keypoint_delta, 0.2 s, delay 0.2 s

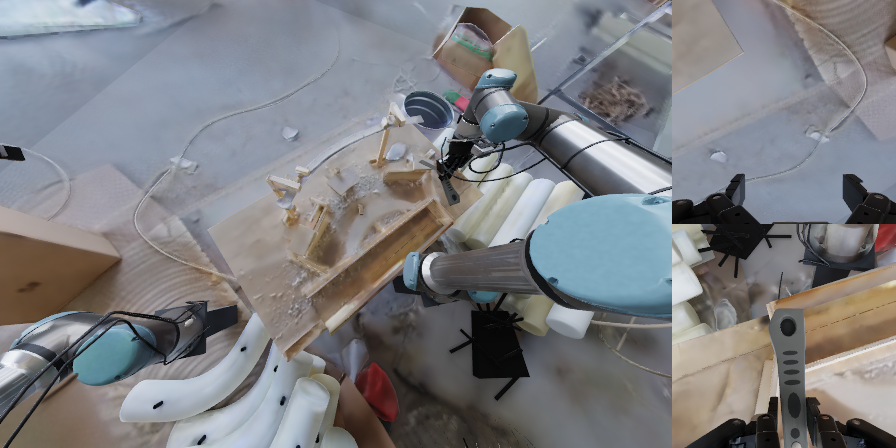R 475 591 397, 14 95 -29, -94 4 -33, 28. L -580 330 213, -8 87 48, -99 0 -17, 88. Camera 765, 8 95 31, 100 -9 0

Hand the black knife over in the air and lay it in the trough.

R394465400435505486486500518
